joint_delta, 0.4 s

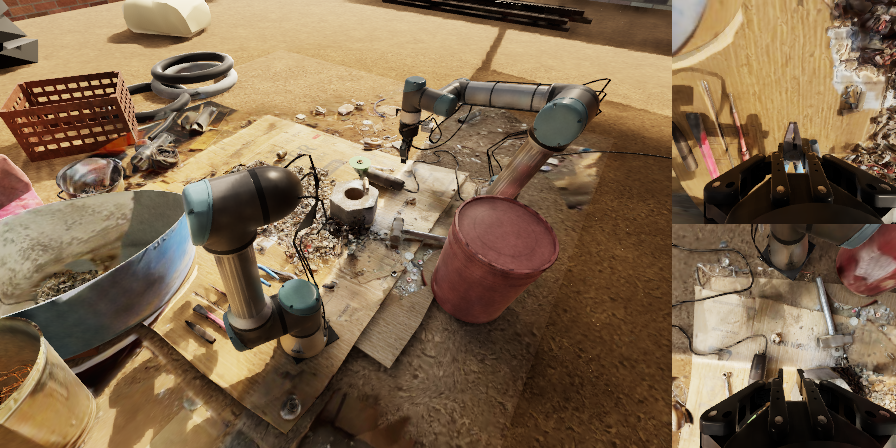R joints 103 -105 117 -101 -90 -20, 333 -238 236, -1 0 -100, -54 84 0, 24. L joints 81 -91 129 -110 -99 154, 327 492 70, -32 -10 -94, 32 -95 -1, 29. Camera -548 702 1042, 60 -41 -68, -56 -83 0

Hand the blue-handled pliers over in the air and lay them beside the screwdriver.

R500500500500500500499 L533474543498509549471
